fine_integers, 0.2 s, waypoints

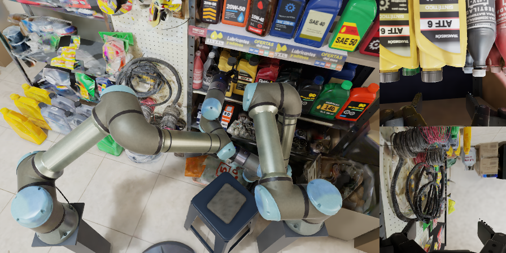R 385 -124 615, 57 82 7, -82 57 5, 87. L 622 -220 846, 95 -30 -8, 31 95 5, 66. Camera -293 -24 1635, 59 -2 -81, -3 -100 0
38483,-12444,61537,-6876,13926,8114,8712,62158,-22003,84602,2908,16255,-1987,6626

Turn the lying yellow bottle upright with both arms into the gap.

38491,-12439,61544,-6880,13906,8127,8757,61258,-21214,84997,2883,16247,-2019,6638
